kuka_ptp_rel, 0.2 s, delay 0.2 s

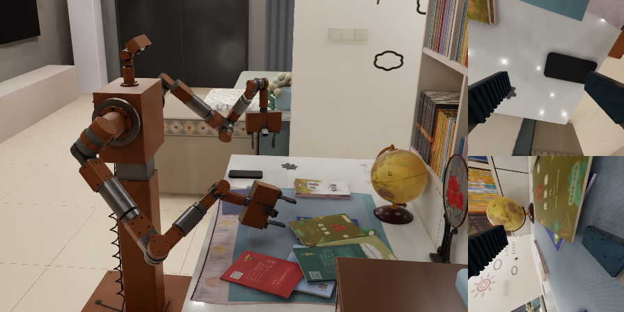R joints 137 -69 -140 -100 11 56 129, 593 -114 77, 86 34 -38, -36 -14 -92, 88. L joints -134 -68 115 -111 -51 136 29, 468 411 153, 1 0 -100, -97 -26 -1, 88. Torso joints 65. Base. Head 0 52. Camera 602 -1717 877, -12 93 -34, 99 12 0

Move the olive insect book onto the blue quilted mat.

R: PTP_REL {A1 0.24, A2 -0.89, A3 -0.57, A4 2.52, A5 -0.56, A6 -1.75, A7 0.18}
L: GRIP(87.6)
